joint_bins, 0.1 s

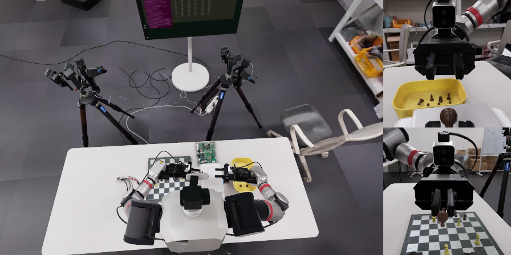R joints -15 -51 25 -76 29 -74 -37, 262 -164 242, 13 99 0, 99 -13 0, 30. L joints -36 26 -36 -72 -51 -65 23, 272 -51 239, -13 -99 -1, -99 13 1, 11. Camera -90 7 1497, 48 -2 -88, -6 -100 -1

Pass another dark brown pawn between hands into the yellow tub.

126 127 132 127 125 131 126 90 128 127 127 128 127 131 127 0
